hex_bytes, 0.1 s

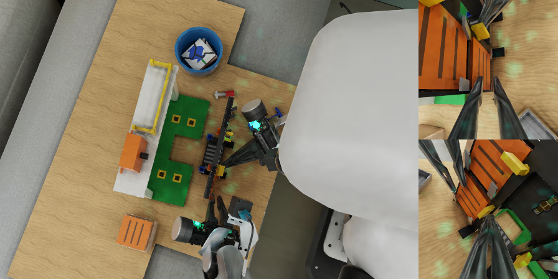R 37 875 118, -87 26 -43, -50 -48 72, 0. L 15 884 51, -5 65 76, 91 35 -24, 12. Camera 955, 0 98 18, 100 0 0

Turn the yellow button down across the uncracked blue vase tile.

8127F3814800800800FFF8037FF7FD800800800B58
